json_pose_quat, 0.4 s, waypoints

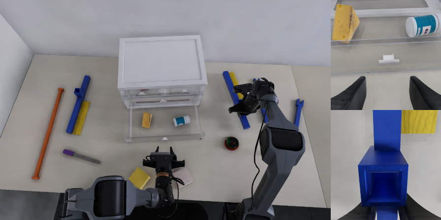R 411 -335 53, -1 0 -100, 26 -97 0, 22. L 224 8 56, 86 2 -51, 3 -100 1, 46. Camera 10 -6 937, 41 2 -91, 5 -100 0
{"right": {"position": [0.411, -0.335, 0.053], "rotation": [0.001, 0.992, 0.129, -0.004], "gripper": 0.022}, "left": {"position": [0.224, 0.008, 0.056], "rotation": [0.004, -0.868, -0.017, -0.496], "gripper": 0.046}}

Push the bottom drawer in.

{"right": {"position": [0.412, -0.336, 0.055], "rotation": [0.001, 0.992, 0.129, -0.002], "gripper": 0.000}, "left": {"position": [0.223, 0.006, 0.061], "rotation": [0.005, -0.865, -0.020, -0.502], "gripper": 0.048}}
